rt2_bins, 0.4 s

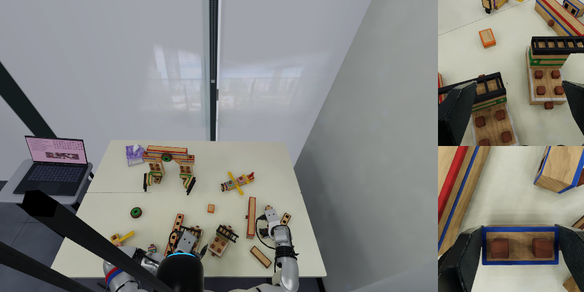R 314 -327 32, 48 10 -87, 21 -98 0, 63. L 236 -14 140, 71 -49 -51, -57 -82 0, 79. Camera -62 -68 1000, 68 -4 -73, -3 -100 2

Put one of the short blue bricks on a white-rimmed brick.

0 128 128 128 128 128 128 187 128 128 128 128 128 128 6
